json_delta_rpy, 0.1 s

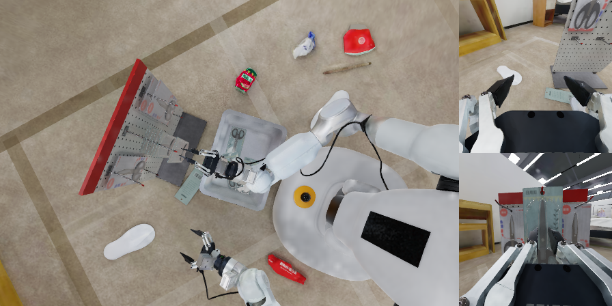R 614 9 459, 94 2 35, 3 -100 -2, 19. L 505 324 309, 90 0 -43, 0 -100 0, 95. Camera 465 -18 1184, 1 -4 -100, -93 -37 0

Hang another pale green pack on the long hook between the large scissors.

{"right": {"position": {"x": 4.5, "y": -0.1, "z": -0.9}, "grip": 0.06}, "left": {"grip": 1.00}}
